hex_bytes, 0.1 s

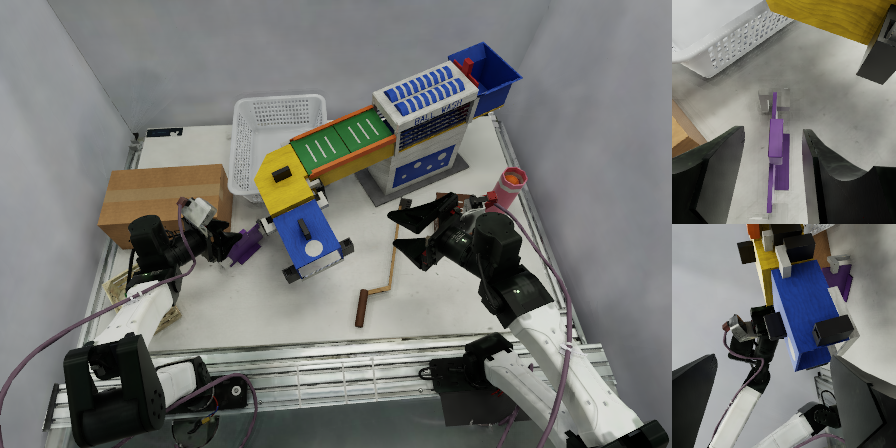R 116 671 386, -65 27 71, 21 96 -18, 82. L -253 792 454, 63 26 73, 76 -1 -65, 43. Camera 932, -1 86 51, 100 1 0

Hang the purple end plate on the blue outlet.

8008067FF8008008000017F88028098008008007CE
